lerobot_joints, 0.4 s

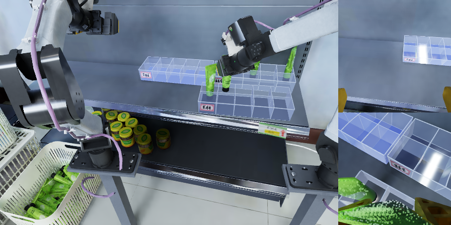R joints 40 92 56 -7 10 9, 353 -54 579, 67 32 -67, 43 -90 0, 38. L joints 18 53 66 -47 15 11, 278 356 763, 84 0 -54, 0 -100 -1, 93. Camera -416 1 1016, 75 17 -64, 16 -98 -8
{"right_j1.pos": 39.6, "right_j2.pos": 92.0, "right_j3.pos": 55.8, "right_j4.pos": -6.6, "right_j5.pos": 10.4, "right_j6.pos": 9.4, "right_grip.pos": 41, "left_j1.pos": 17.9, "left_j2.pos": 52.8, "left_j3.pos": 65.6, "left_j4.pos": -47.0, "left_j5.pos": 14.9, "left_j6.pos": 10.7, "left_grip.pos": 100}

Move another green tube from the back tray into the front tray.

{"right_j1.pos": 39.7, "right_j2.pos": 95.6, "right_j3.pos": 52.1, "right_j4.pos": -0.8, "right_j5.pos": 10.7, "right_j6.pos": 9.9, "right_grip.pos": 0, "left_j1.pos": 17.9, "left_j2.pos": 52.8, "left_j3.pos": 65.6, "left_j4.pos": -47.0, "left_j5.pos": 14.9, "left_j6.pos": 10.7, "left_grip.pos": 100}
